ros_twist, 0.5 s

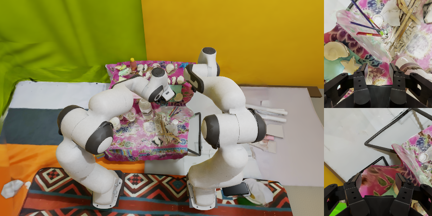R 567 -283 248, 0 -1 -100, -75 66 -1, 62. L 482 -50 215, 9 -8 -99, -65 75 -12, 41. Camera -130 -44 1231, 48 0 -88, 1 -100 0

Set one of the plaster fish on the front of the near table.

right_twist: {linear: {x: 0.000, y: 0.000, z: 0.000}, angular: {x: 0.00, y: 0.00, z: 0.00}}
right_gripper: {position: 0.062}
left_twist: {linear: {x: 0.171, y: 0.055, z: -0.041}, angular: {x: -0.05, y: -0.02, z: 0.07}}
left_gripper: {position: 0.041}
